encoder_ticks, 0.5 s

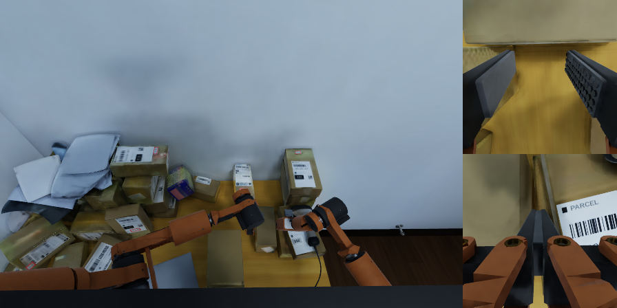R joints 114 -79 -119 -87 13 82 32, 426 -204 91, 37 5 -93, -5 -100 -7, 0. L joints -110 -116 155 -53 -2 71 28, 441 -90 87, 19 -17 -97, -98 8 -20, 48. Torso joints 115. Base. Camera 59 1 936, 66 -1 -75, -1 -100 0
3345,1152,689,1058,2199,2983,2412,0,796,733,3809,1443,2029,2854,2363,48,115,0,0,2048

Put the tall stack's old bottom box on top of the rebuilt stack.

3340,1151,682,1083,2197,2953,2412,0,789,733,3826,1482,2019,2817,2352,48,115,0,0,2048
